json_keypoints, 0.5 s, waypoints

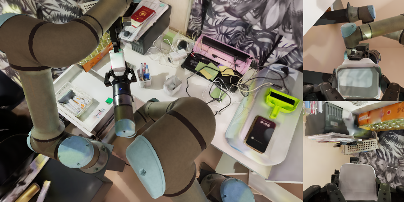R 397 257 267, 91 41 -2, -41 91 -3, 58. L 439 274 288, -85 -40 -34, -32 -13 94, 75. Camera -13 -1 881, 41 10 -91, 25 -97 0
{"right": {"points": [287.6, 208.2, 269.5, 413.0, 221.4, 268.7, 381.4, 292.4, 266.0]}, "left": {"points": [541.6, 321.8, 329.5, 424.3, 268.2, 332.9, 454.7, 280.4, 243.6]}}

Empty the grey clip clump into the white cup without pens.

{"right": {"points": [290.0, 194.0, 266.7, 409.9, 211.8, 258.2, 398.3, 248.2, 257.3]}, "left": {"points": [567.0, 334.6, 339.8, 456.1, 283.4, 324.4, 473.4, 290.3, 273.2]}}
